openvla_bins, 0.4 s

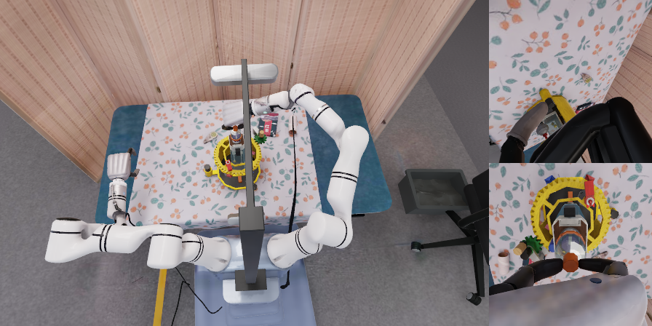R -35 -135 1074, 2 45 89, -99 10 -3, 17, tips -7 99 116, -21 114 146, -26 82 95, -39 82 75, -57 86 66. L -443 -1 1128, 42 -11 90, -16 -99 -4, 54, tips 19 87 124, 37 138 142, 39 81 90, 54 82 79, 65 87 60. Camera 1245, -2 -48 -88

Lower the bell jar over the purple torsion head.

128 132 135 128 128 128 20 128 128 128 128 128 128 128 128 128 128 128 128 128 128 128 128 128 128 128 128 128 147 128 128 128 128 128 128 128 128 128 128 128 128 128 128 128
